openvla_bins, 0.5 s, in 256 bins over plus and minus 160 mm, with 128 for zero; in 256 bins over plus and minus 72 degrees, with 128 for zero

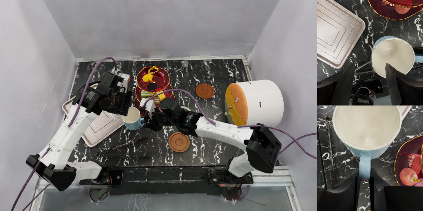R -60 80 865, -84 5 53, 26 -83 49, 13. L -161 14 813, 14 -2 99, 97 21 -13, 50. Camera 965, -3 -50 -86

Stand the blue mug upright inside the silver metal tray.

129 128 127 128 128 128 0 131 141 159 127 131 130 136
